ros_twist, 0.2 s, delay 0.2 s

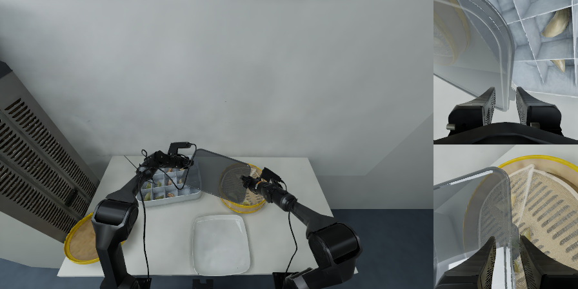R 390 -172 123, 62 19 -76, -31 -83 -46, 28. L 486 117 153, 49 -46 -74, 29 89 -36, 28. Camera -82 17 897, 68 -4 -73, -3 -100 3

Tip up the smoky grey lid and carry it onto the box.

right_twist: {linear: {x: 0.047, y: 0.133, z: 0.016}, angular: {x: -0.08, y: 0.07, z: 0.30}}
right_gripper: {position: 0.027}
left_twist: {linear: {x: -0.028, y: 0.142, z: 0.002}, angular: {x: -0.10, y: 0.02, z: 0.30}}
left_gripper: {position: 0.028}
